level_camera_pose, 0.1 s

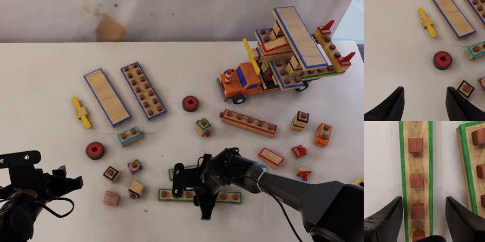R 45 823 229, -19 98 2, 6 -1 100, 45. L -290 655 227, -8 73 68, 99 0 13, 44. Camera 845, 0 88 48, 100 0 0
R511706307481598502506499600045 L427664307492573568599500513044

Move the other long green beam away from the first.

R512708306482598500504501600047 L427664307492573568599500513045
